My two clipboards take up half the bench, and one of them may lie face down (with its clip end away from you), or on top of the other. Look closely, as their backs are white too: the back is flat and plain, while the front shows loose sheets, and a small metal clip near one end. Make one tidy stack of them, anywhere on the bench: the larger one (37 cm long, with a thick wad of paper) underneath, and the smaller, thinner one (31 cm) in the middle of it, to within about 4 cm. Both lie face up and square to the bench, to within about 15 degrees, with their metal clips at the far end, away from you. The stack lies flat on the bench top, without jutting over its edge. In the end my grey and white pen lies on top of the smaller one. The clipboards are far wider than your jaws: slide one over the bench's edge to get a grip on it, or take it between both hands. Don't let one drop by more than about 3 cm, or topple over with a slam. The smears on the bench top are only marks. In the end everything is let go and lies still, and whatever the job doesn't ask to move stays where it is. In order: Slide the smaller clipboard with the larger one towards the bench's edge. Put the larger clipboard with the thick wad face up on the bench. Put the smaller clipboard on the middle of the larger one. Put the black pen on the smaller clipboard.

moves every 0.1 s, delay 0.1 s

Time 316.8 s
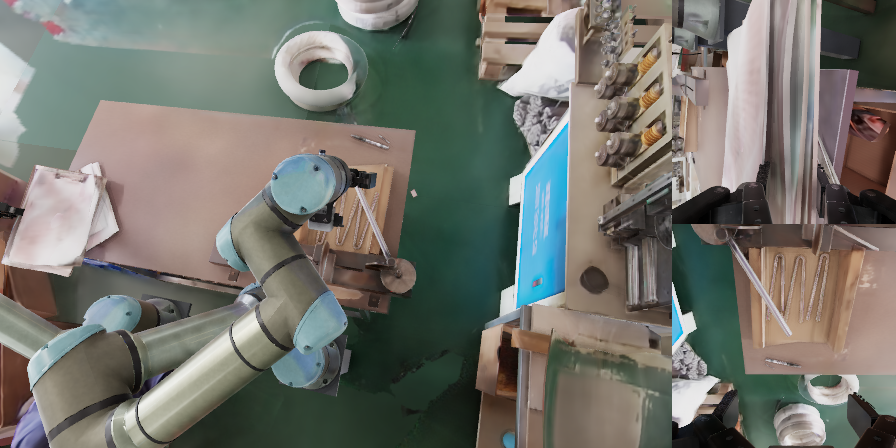C570 R482683339507588548401499517088 L214768358584555495446584503034

L505485500500500500465
L506485500500500500466
L506485500500500500467
L506485500500500500468
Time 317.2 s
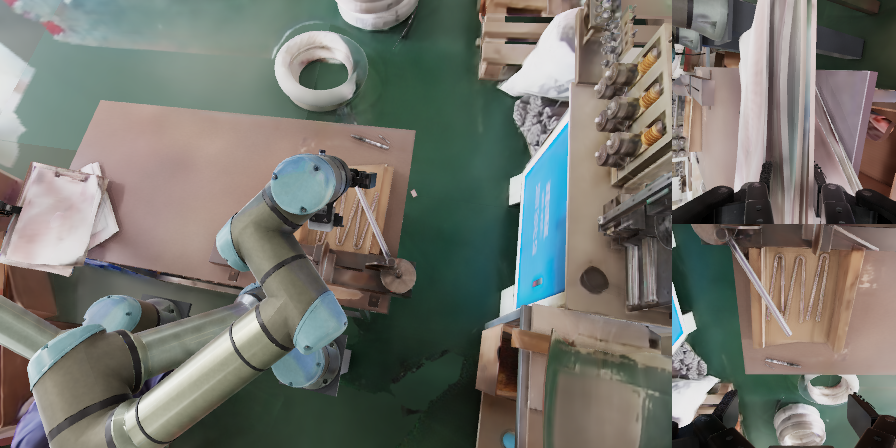C570 R482683339507588548401499517088 L216762358584555495446584503030

L506485500500500500469
L507485499500500500470
L507486499500500500471
L508486499500500500472
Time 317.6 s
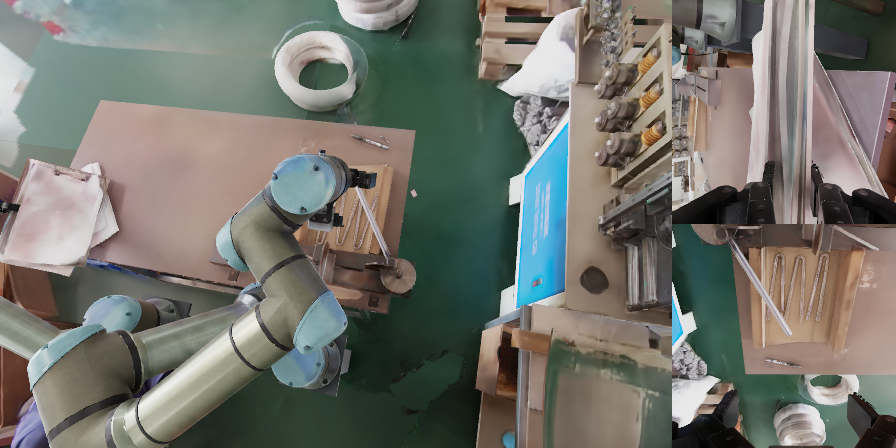C570 R482683339507588548401499517088 L218757358584555495445584503026

L507486500499500500473
L508486500499500500473
L508487500500500500475
L508486499500500500475
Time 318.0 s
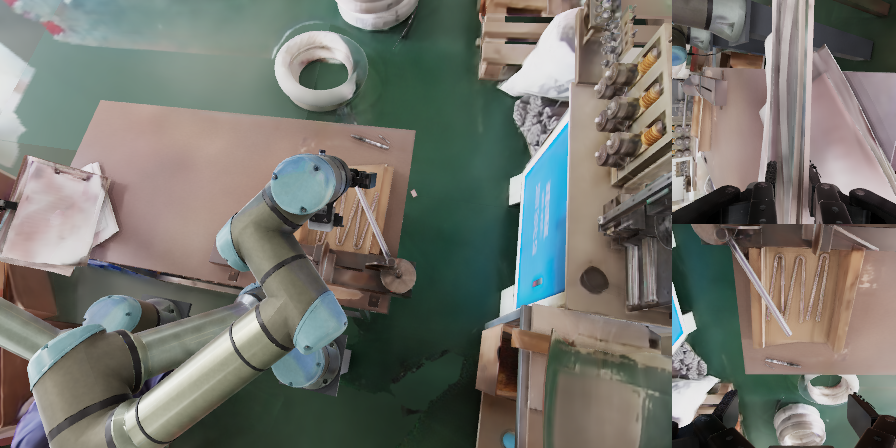C570 R482683339507588548401499517088 L221752357584555495445584503023

L508486499500500500476
L506485500
L504485500
L501484500
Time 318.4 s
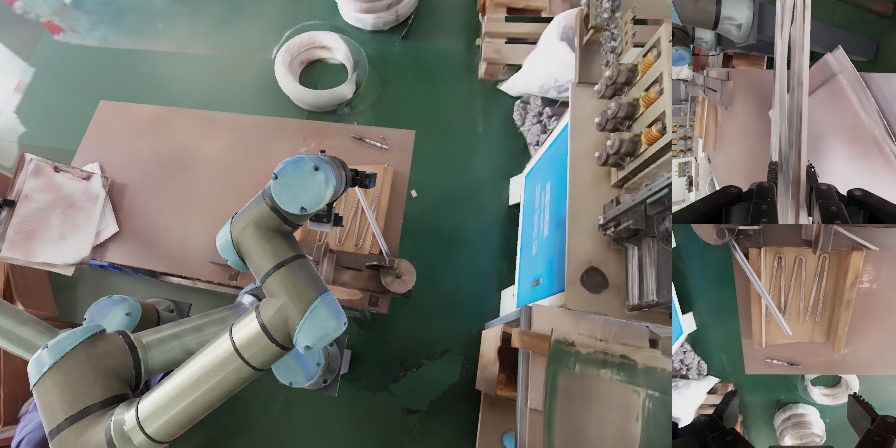C570 R482683339507588548401499517088 L223748357584555495446584503022

L500483500
L500489500
L500495500
hold
